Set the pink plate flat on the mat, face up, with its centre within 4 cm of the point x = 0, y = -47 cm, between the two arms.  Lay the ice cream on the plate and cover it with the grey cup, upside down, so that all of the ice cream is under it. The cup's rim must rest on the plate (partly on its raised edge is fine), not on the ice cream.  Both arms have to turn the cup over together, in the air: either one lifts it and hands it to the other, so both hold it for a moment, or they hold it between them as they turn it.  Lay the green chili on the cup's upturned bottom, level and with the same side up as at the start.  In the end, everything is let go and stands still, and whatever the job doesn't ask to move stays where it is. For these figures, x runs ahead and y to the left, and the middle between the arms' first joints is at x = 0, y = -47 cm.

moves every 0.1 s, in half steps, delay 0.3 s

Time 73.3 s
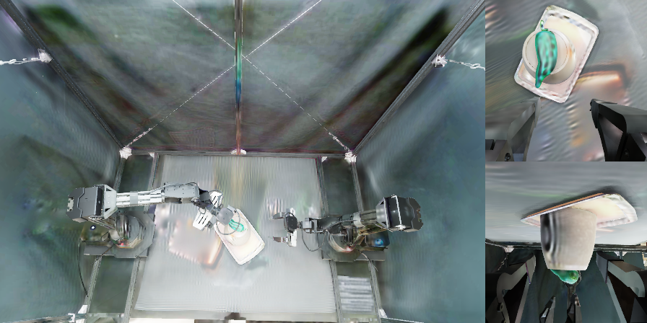C563 R530783314412547503498503400068 L477762316529594484546501589054

done
